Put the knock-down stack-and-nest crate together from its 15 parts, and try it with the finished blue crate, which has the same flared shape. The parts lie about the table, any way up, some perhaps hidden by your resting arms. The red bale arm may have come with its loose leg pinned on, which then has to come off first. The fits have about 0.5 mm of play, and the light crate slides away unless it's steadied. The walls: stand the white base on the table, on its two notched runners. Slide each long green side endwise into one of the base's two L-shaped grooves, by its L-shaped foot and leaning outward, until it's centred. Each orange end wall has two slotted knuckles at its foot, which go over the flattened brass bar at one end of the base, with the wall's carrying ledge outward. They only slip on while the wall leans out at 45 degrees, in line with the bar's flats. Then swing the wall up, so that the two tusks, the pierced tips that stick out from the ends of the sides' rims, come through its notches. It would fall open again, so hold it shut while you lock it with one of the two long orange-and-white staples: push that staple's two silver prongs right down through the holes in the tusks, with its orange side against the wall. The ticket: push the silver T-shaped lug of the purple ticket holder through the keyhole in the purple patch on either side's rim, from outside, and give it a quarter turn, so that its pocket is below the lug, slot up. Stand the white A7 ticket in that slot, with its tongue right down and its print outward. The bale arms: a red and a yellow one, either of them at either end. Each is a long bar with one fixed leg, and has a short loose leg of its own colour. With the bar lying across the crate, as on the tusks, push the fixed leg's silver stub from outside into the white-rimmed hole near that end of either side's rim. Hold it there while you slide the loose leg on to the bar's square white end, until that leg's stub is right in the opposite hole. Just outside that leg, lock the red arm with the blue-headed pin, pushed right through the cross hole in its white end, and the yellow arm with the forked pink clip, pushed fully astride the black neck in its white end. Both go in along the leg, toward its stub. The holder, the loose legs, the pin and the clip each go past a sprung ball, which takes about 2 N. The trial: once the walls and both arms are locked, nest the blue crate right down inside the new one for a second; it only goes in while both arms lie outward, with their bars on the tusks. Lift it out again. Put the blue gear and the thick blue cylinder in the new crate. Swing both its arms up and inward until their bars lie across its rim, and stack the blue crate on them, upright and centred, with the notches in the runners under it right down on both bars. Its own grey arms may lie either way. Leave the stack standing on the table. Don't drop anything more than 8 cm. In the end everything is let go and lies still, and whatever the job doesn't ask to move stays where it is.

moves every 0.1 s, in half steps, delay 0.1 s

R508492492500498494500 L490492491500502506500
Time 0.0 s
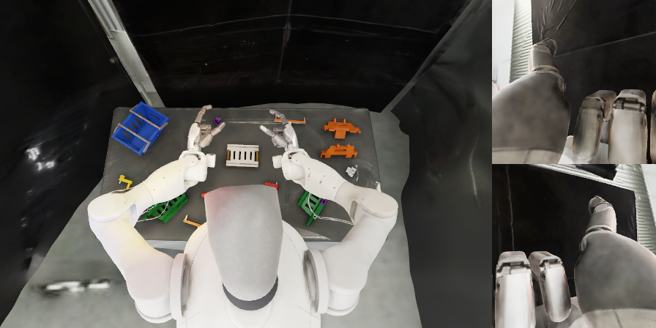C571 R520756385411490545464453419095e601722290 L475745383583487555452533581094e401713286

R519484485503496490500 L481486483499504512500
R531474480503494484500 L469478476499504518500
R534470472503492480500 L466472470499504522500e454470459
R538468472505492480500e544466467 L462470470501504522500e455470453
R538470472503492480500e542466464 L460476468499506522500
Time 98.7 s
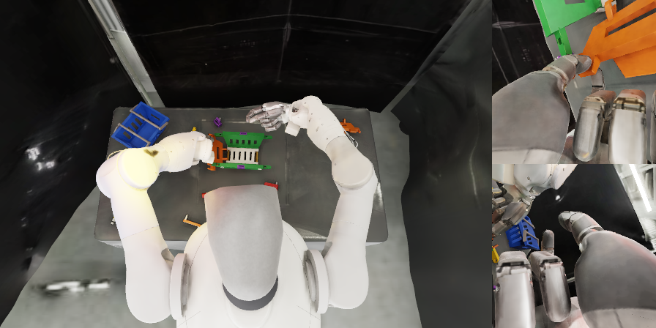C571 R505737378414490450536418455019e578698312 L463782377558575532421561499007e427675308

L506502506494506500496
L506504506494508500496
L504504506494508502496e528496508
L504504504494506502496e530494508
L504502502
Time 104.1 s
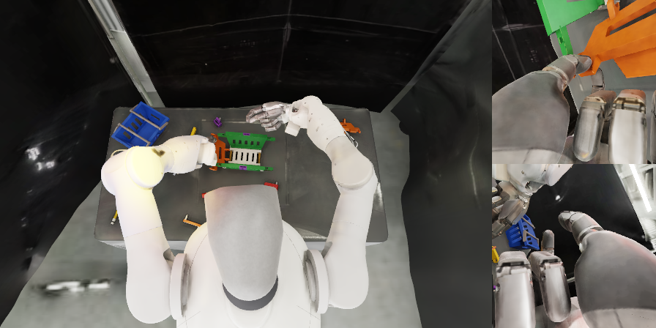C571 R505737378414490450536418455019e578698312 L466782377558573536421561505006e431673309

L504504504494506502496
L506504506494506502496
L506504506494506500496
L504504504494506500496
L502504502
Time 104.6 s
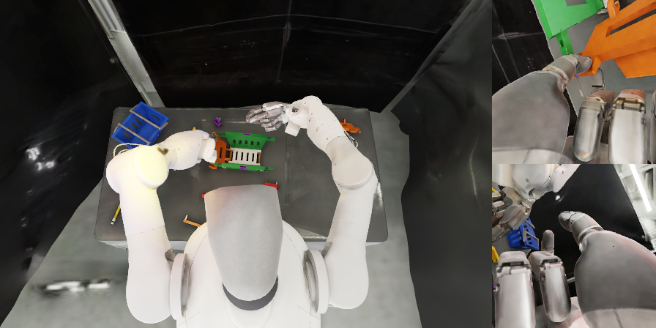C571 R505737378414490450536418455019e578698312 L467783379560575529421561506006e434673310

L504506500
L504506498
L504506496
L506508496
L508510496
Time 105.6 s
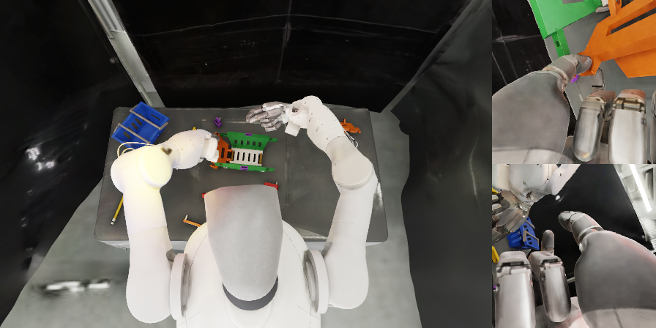C571 R505737378414490450536418455019e578698312 L469784379560575528421561506006e435675310

L502504496
L502504496
L502504496
L502504496
L502504496
L502504496
L502504496
L502504496
L502504494
L502504494
L500504496
L500504496
L502504496
L502500496502502500496
L502496496
L500494498504500500496
L500492500508500500496
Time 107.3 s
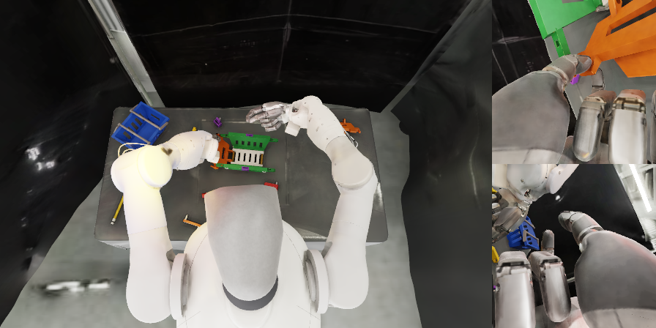C571 R505737378414490450536418455019e578698312 L470784378560575529421561508006e435675310

L500490502508500500496
L500490502506500500496
L500494502
L500496502
L498498502
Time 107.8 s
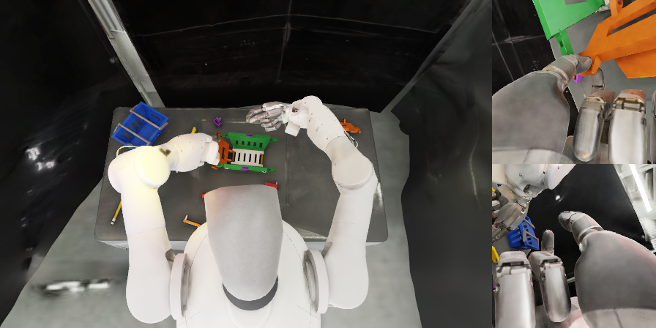C571 R505737378414490450536418455019e578698312 L470783378560574532421560510006e434674310

L498498504
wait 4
L502500500
hold
L502500498
hold
L504502498
L506502498
L506504498
L506506500
L504504500
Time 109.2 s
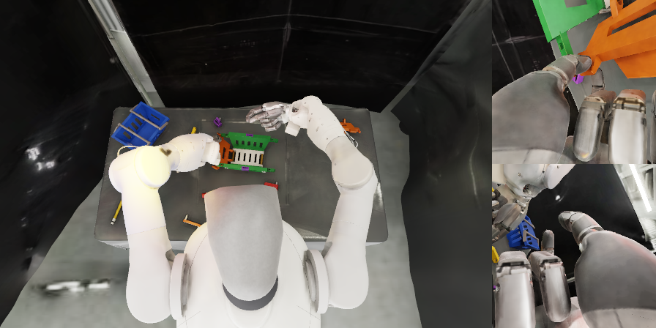C571 R505737378414490450536418455019e578698312 L471783378560573532421560510006e435675310

L502504498
L504506498
L506506498
L504506498
L504506498
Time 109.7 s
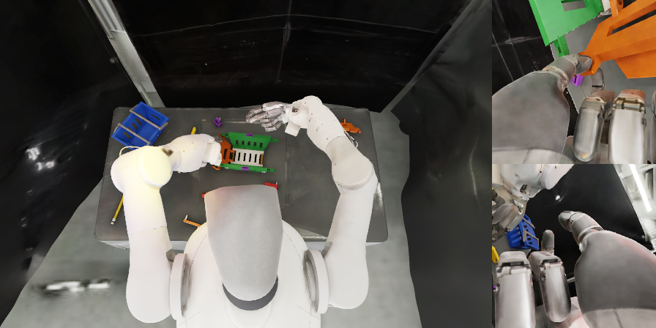C571 R505737378414490450536418455019e578698312 L472784378560573532421560510006e435676310

L506506498
L504504500
hold
hold
hold
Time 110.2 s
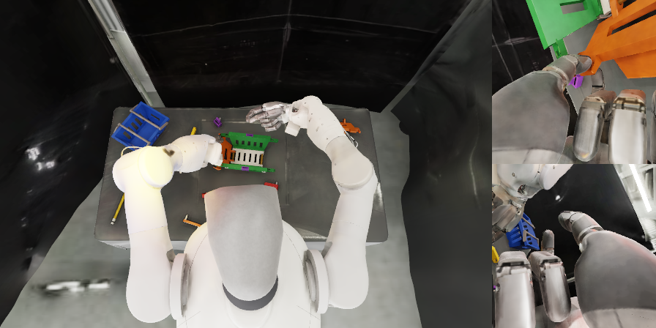C571 R505737378414490450536418455019e578698312 L472785378560573532421560511006e435677311

L498504500498498494496
L496506500499498490496
L496506500499500490496
L496506502499500490496
L496506502499500490496
L496506500499500490496
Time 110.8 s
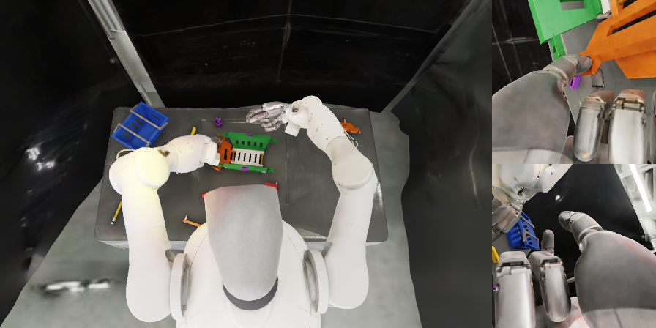C571 R505737378414490450536418455019e578698312 L471787378566568531426567509006e432679310

L496506500499500488496
L496506502499500488496
L496506502499500490496
L496506500499500490496
L498504500
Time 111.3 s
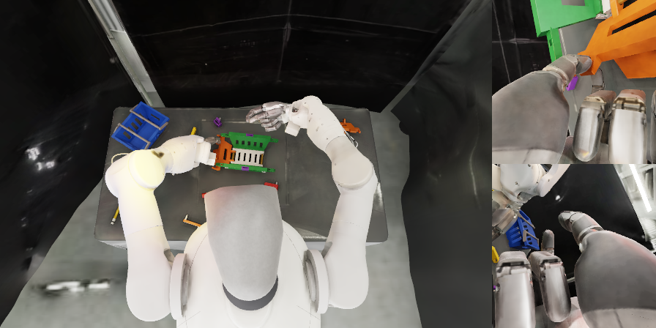C571 R505737378414490450536418455019e578698312 L470789378573561530434575507006e429682309

hold
hold
hold
L502500500502502500514
L500500500502502500510
hold
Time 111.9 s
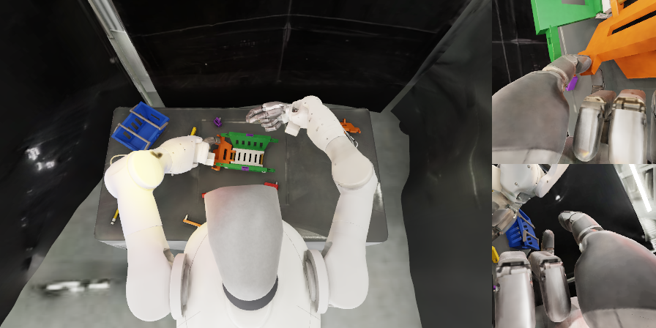C571 R505737378414490450536418455019e578698312 L470789379574560531435575508012e428682309

hold
hold
hold
L500500500500500500515
L500500500500500500515
L500500500500500500508
